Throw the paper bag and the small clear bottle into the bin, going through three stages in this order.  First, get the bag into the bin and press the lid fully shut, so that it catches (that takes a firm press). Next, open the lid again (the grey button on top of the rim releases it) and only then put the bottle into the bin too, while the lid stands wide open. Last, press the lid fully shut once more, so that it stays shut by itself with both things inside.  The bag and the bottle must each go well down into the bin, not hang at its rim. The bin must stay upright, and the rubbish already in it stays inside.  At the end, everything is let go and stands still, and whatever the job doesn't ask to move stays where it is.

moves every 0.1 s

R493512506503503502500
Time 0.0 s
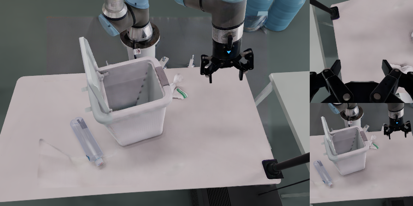C562 R561637346523595480597475493088

R475542523510510508500
R449579548519520517500
R421610575526529526500
R430593566522525523500
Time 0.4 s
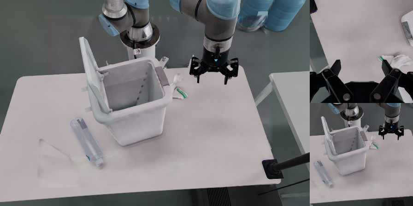C562 R551653356510599491597488477088

R416597580523528528500
R437568560516520521500
R431565565516521523500
R441552556513517521500
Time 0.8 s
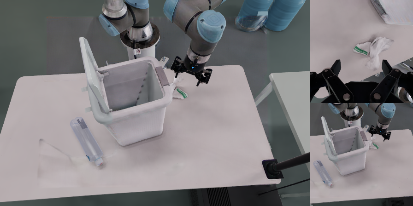C562 R534673372490599508590512459088

R455537542509513516500
R471523528506508510500
R484511516503504506500
R492505508501502503500
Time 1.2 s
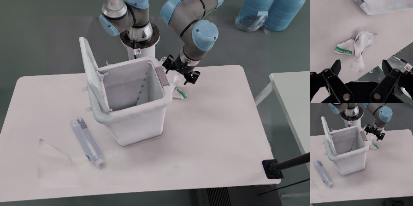C562 R526680381481597516585524453088

R496501504
R498500502
hold
hold
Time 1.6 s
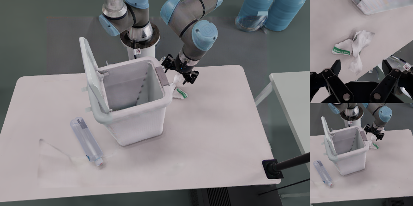C562 R525681381480597516584525452088

hold
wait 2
R501506499500500499490
R500512500500500499490
R499518501500500499490
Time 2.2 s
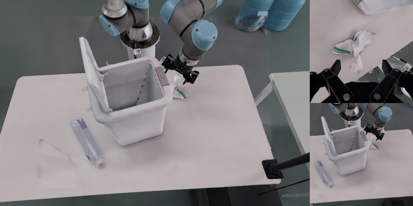C562 R525681381480597515584525452084

R498522501
R498525502
R498524502
R497524502501500500489
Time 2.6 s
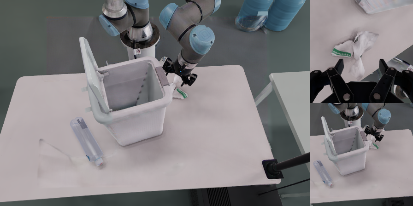C562 R525687382481597515584524452078

R497524502501500500489
R497524502501500500489
R497524502
R497523502
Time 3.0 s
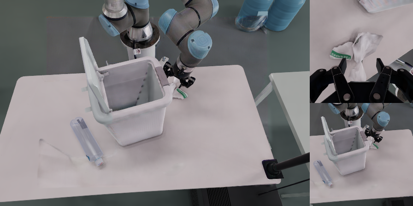C562 R524692382481597516584525452067

R497521502
R497519502
R498515502
R498511501500500501460
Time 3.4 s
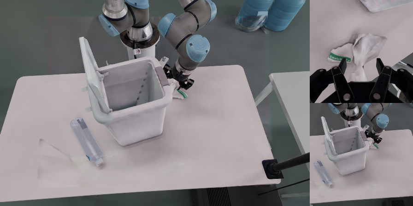C562 R524696383481597516584525452067

R499507501500500501460
R499505500500500500460
R499504500
R500503500500500500460
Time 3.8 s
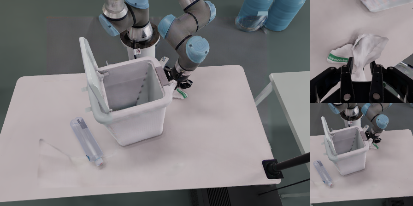C562 R523697383480597515584525452033

R500503500500500500461
R500502500500500500474
R500501500500500500474
R500499500500500500483
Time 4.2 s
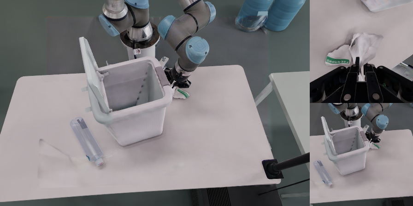C562 R523698383480597515584525452010

R500498500500500500490
R500492501500500500491
R500486501500500500491
R500480500
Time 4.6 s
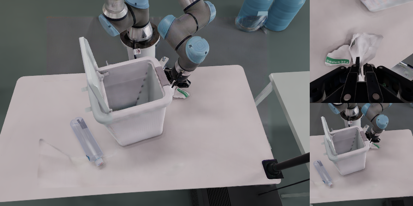C562 R523697383480597516584525452009

R501476499
R501476499
R501481499
R501486499
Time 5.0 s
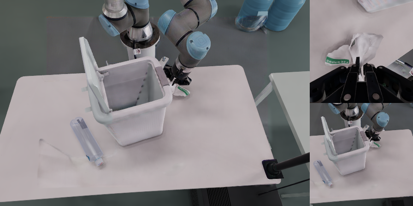C562 R523692383480597516584525452009

R501491499
R501494499
R500496499
R500497500
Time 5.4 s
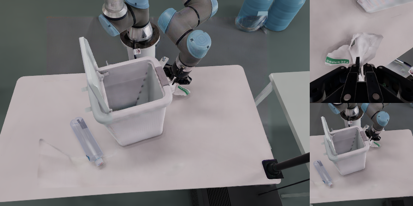C562 R523691383480597516584525452009

R500498500
hold
hold
hold
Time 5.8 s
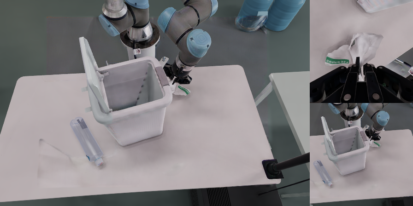C562 R523691383480597515584525452009

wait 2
R503491494499500500492
R511466477494499498492
R520428456488499495492
R526384437481498492492
R522397446483499493492
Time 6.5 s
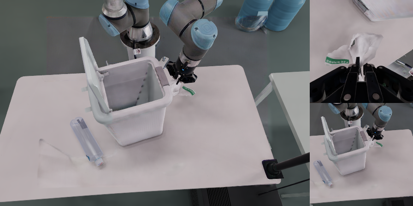C562 R527676374484598507585518451009

R519367442479499492492
R512398459484499494492
R507372459481499493492
R503402471486499494492
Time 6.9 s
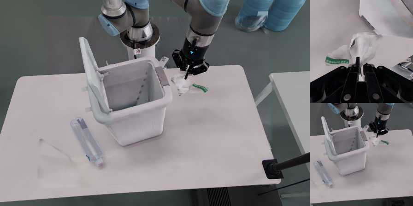C562 R531648362489599492587505450009

R498382472483500493492
R493379477483500493492
R492392483484500494492
R492420489488500496492
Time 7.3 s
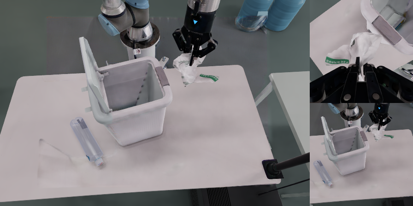C562 R530621356495597478587494451009

R494450494493500498492
R496473497496500499492
R498487499
R499494499
